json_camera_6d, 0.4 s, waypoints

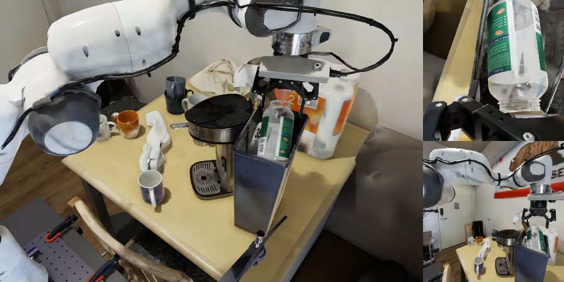R 174 -78 830, 2 73 69, -98 -14 17, 90. Camera 936, 0 -74 -68
{"arm": {"position": [0.174, -0.078, 0.830], "rotation": [-0.220, 0.672, -0.707, -0.975, -0.138, 0.172], "gripper": 0.090}}

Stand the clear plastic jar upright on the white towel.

{"arm": {"position": [0.171, -0.043, 0.870], "rotation": [-0.221, 0.697, -0.682, -0.975, -0.156, 0.158], "gripper": 0.090}}
